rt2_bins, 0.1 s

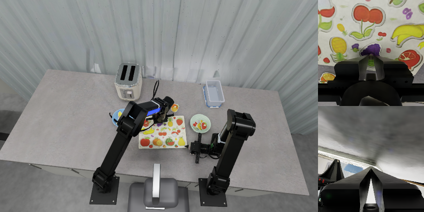R 234 -165 18, 28 79 -54, -95 14 -29, 0. L 392 2 20, 12 3 -99, -21 98 0, 11. Camera -104 19 1037, 52 -1 -86, 2 -100 2

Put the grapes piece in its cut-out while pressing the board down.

0 128 128 128 128 128 128 255 128 128 128 128 128 127 173
